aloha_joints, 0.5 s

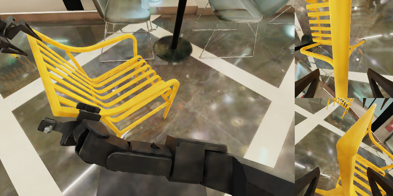R joints -20 -7 81 -94 13 -14 50, 377 263 733, 60 68 -42, 79 -43 44, 83. L joints 85 -52 -110 43 -43 -12 67, 659 489 786, 18 -37 -91, -51 76 -41, 84. Torso joints 144. Base. Camera 217 22 1138, 49 0 -87, 0 -100 0
[1.491, -0.901, -1.921, 0.743, -0.759, -0.217, 1.165, 0.84, -0.348, -0.122, 1.407, -1.639, 0.219, -0.247, 0.880, 0.83, 0.144, 0.000, 0.000, 0.000]

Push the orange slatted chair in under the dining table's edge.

[1.455, -0.874, -1.913, 0.717, -0.748, -0.202, 1.145, 0.85, -0.359, -0.150, 1.396, -1.569, 0.203, -0.245, 0.842, 0.85, 0.144, 0.000, 0.000, 0.000]
